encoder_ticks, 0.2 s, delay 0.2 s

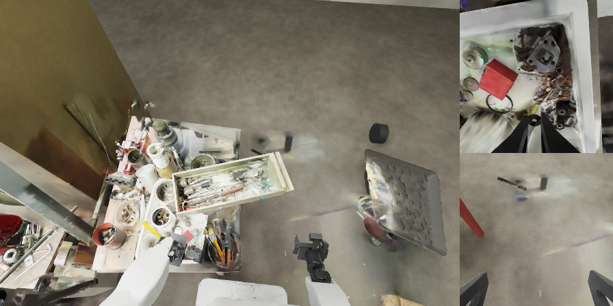R joints 18 -4 2 61 -2 12 -1, 368 -247 21, 81 -2 -59, 0 -100 4, 89. L joints -25 27 -18 -93 -71 12 54, 264 279 96, 14 5 -99, -98 15 -13, 11. Torso joints -36. Base. Head 6 59. Camera 155 64 1059, 51 5 -86, 10 -100 -1
2255,2007,2070,2739,2021,2180,2033,89,1769,2355,1846,993,1244,2183,2660,11,-36,0,0,2048,2112,2717

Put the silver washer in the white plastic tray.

2255,2007,2070,2739,2021,2180,2033,89,1801,2342,1840,1063,1252,2159,2634,7,-36,0,0,2048,2112,2717
